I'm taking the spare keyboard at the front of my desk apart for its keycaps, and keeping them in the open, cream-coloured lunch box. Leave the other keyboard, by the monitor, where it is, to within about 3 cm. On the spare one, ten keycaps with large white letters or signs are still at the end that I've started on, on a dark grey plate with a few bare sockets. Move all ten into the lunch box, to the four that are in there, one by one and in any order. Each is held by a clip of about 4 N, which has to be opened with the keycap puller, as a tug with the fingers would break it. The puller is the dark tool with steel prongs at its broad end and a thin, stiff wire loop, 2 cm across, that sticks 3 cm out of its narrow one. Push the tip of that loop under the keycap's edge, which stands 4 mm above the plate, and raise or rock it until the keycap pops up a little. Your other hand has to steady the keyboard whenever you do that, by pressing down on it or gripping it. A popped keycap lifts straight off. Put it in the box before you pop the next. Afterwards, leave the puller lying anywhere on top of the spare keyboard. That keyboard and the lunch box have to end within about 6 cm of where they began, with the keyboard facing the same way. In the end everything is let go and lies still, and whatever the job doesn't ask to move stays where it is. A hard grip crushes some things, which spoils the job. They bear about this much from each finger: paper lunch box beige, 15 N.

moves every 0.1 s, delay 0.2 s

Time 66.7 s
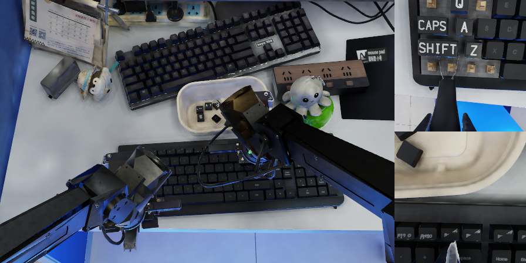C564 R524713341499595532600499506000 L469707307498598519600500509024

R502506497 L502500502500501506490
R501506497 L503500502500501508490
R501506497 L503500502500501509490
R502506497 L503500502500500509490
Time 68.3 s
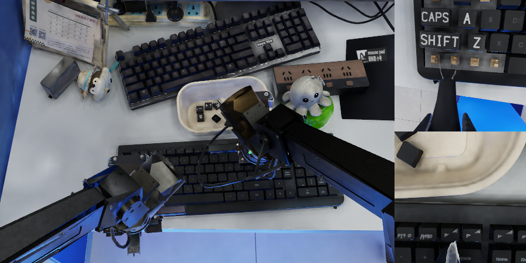C564 R524713341499595532600499506000 L469707305491598519599507509024

R490486493499500499540 L501488498499501496490
R478478491500500499540 L501486497
R477479491501500499531 L501487497
R477491490501501499511 L486492496
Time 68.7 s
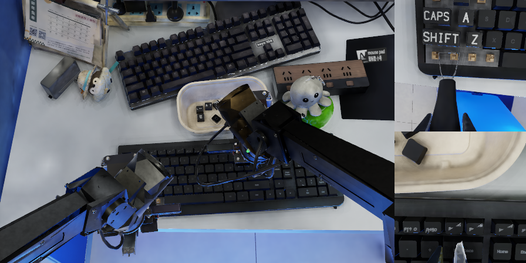C564 R523712340499595530600499506011 L469704305497598519600501509024

R473499489502502498500 L472497495
R467500489503502499500 L466499495
R466499489503502499500 L467499495
R468498491503502499500 L467499495499503499490
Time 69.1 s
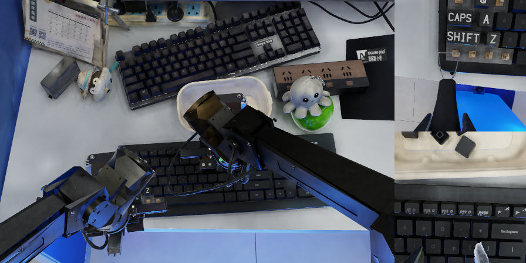C564 R510707336499594533600499508041 L462701304498598519600500510024

R469499490503502499500 L468500495499503500490
R469499490504502499500 L468500495499503500490
R468499490504502499500 L467500495499503499490
R468499490504502499500 L468500495499503499490
